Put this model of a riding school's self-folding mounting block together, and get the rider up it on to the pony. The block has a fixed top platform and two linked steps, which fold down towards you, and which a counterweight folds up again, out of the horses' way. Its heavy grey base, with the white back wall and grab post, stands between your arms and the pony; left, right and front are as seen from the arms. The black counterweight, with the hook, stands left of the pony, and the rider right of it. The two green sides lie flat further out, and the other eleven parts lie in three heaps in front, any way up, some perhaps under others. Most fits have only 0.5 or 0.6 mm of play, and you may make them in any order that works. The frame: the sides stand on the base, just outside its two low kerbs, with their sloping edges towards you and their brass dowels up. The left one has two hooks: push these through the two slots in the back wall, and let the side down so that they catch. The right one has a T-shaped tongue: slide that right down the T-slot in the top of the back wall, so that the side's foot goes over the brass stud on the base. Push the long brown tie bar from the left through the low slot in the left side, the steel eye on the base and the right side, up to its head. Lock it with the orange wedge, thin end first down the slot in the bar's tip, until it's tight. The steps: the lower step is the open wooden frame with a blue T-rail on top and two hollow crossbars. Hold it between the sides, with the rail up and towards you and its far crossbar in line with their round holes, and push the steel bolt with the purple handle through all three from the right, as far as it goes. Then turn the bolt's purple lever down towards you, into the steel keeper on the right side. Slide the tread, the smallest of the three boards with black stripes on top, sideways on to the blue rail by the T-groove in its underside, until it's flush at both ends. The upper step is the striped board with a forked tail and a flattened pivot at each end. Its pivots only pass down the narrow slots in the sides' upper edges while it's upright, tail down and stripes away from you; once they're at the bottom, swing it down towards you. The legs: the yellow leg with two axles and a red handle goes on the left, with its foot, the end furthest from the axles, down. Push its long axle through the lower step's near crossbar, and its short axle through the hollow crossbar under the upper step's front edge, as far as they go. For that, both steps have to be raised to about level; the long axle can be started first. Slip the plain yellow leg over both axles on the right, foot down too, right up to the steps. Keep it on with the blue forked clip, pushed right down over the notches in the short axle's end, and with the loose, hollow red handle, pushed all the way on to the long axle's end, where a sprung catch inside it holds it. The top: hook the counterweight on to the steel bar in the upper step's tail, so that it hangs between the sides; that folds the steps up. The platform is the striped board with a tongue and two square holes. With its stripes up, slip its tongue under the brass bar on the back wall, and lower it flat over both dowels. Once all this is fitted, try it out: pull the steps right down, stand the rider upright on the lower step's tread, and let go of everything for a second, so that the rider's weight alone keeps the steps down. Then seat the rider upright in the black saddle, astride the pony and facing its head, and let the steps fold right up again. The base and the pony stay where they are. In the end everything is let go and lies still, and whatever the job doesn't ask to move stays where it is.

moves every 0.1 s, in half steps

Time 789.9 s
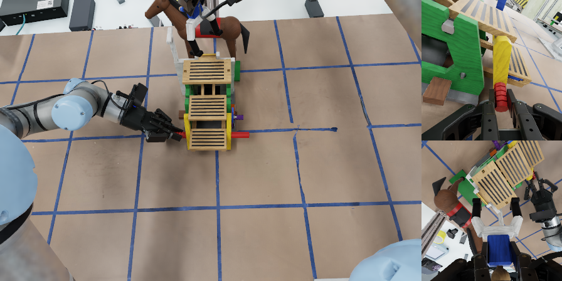C565 R490600378466591524442499419035 L473683339586545477497458409020

R536432551498458517490
R530444541499468514490
R523460528500476512490
R514474517499486507490
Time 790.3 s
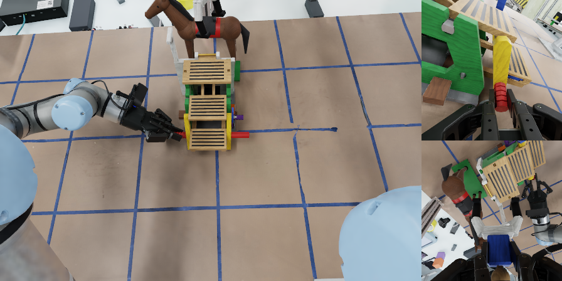C565 R494593383457589517454495411035 L473683339586545477497458409020

R509486511500492504490
R505492504
R504496502
R501498502
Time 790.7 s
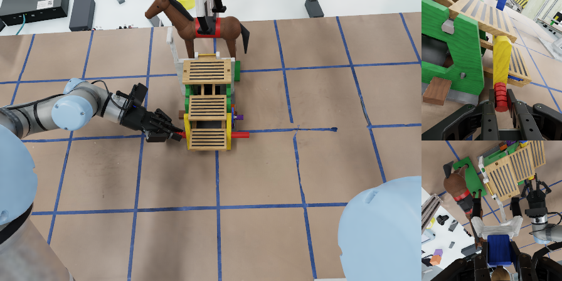C565 R494591384455588516457495410035 L473683339586545477497458409020

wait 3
R499506507501496502490
R498520524501488506490
R495540549503476514490
R494560575507462524490
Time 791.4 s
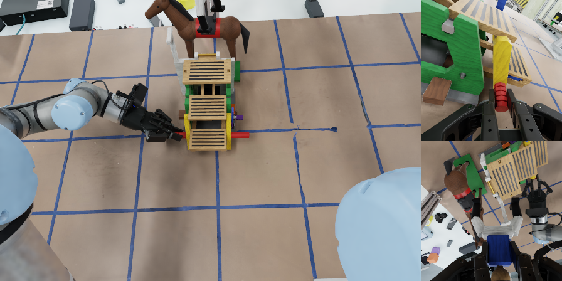C565 R494593386452587515461494408035 L473683339586545477497458409020

R495576597511454531490
R501586612516448537490
R508586615520450539490
R513578605521456537490
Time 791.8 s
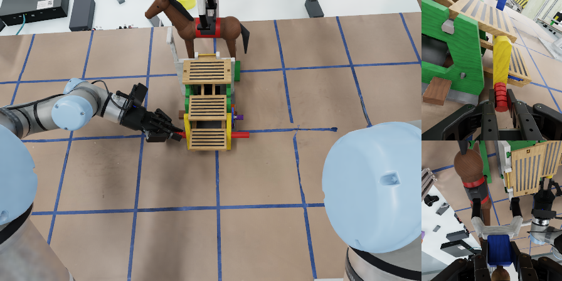C565 R494603399439578508481495402035 L473683339586545477497458409020

R514560582518468531490
R511540556512478521490
R507524533508488514490
R504512516504494507490
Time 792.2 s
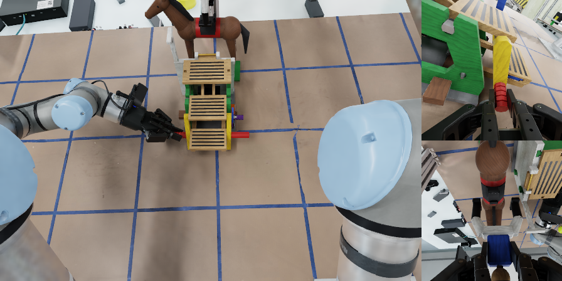C565 R495608407430571505492500400035 L473683339586545477497458409020

R502506508
R502502503
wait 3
R498508501
R498516501
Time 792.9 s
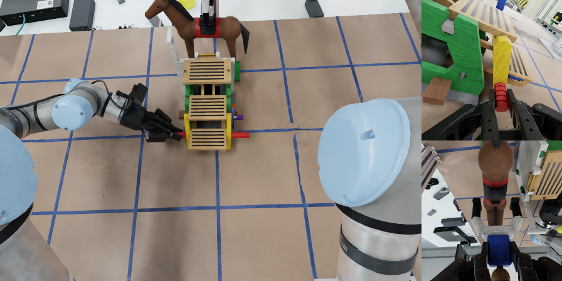C565 R495609407429570505493501400035 L473683339586545477497458409020

R498524501501500497490
R497530499
R497532499
R496534498498500497490
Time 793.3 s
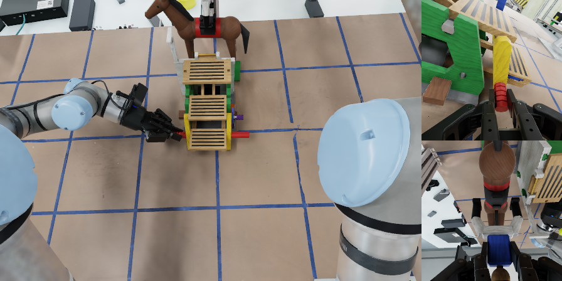C565 R495612408430571506493501400035 L473683339586545477497458409020

R496536498
R498536497
R498534497
R498532497
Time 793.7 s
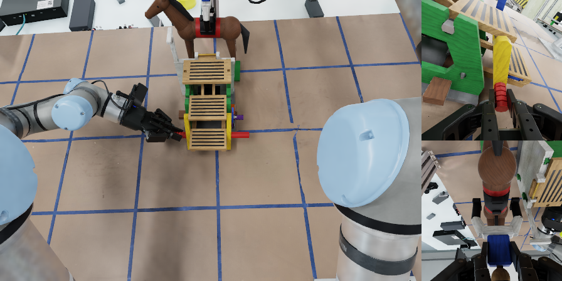C565 R495616408430572505493501400035 L473683339586545477497458409020

R499530498
R499528498
R497522499
R497522499
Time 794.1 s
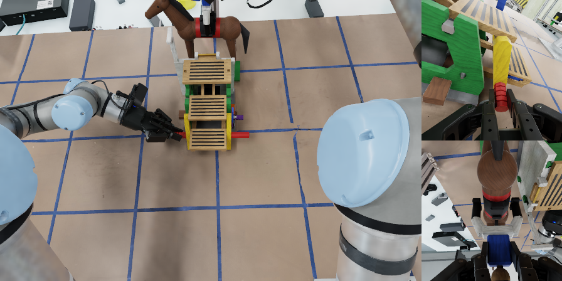C565 R495619408430572505493500400035 L473683339586545477497458409020

R499522498
R498522497
R498522497
R498520497
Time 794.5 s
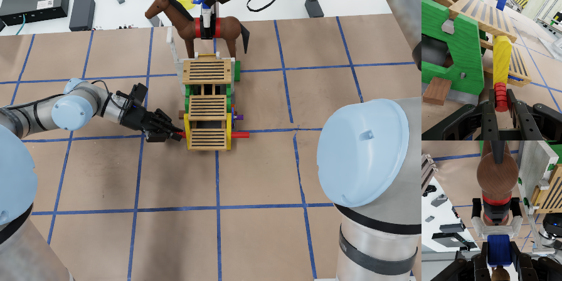C565 R495621408430572505493500400035 L473683339586545477497458409020

R499516498
R499514498
R497514499
R497514499
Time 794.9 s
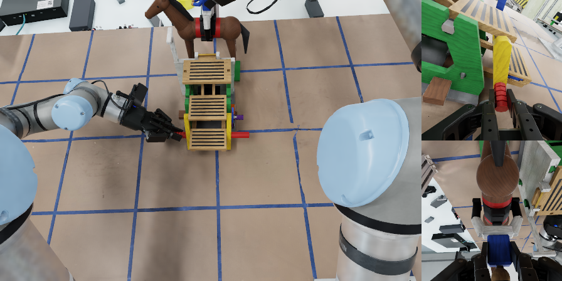C565 R495623408430572505493500400035 L473683339586545477497458409020

R499514498
R499514498
R498512497
R498512497
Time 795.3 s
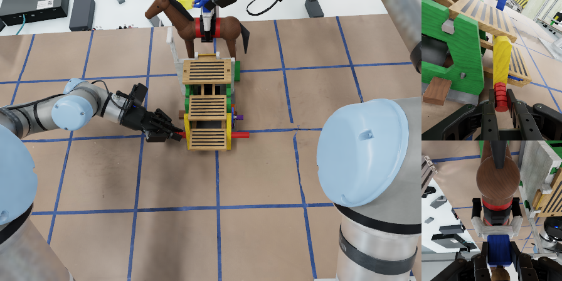C565 R495624408430572505493500400035 L473683339586545477497458409020

R498510497
R499510498
R499510498
R499508498
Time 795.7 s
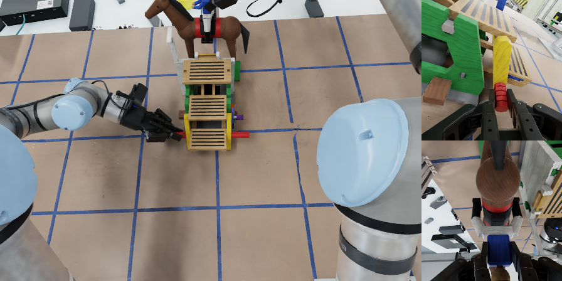C565 R495625408430572505493500400035 L473683339586545477497458409020

R499510498
R499510498
R499512498
R499510498
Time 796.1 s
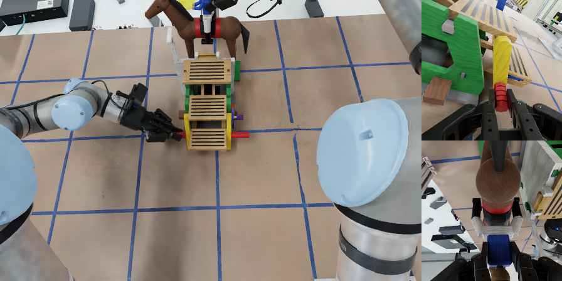C565 R495626408430572505493500400035 L473683339586545477497458409020

R499508498
R499506498
R499504498
R499504498
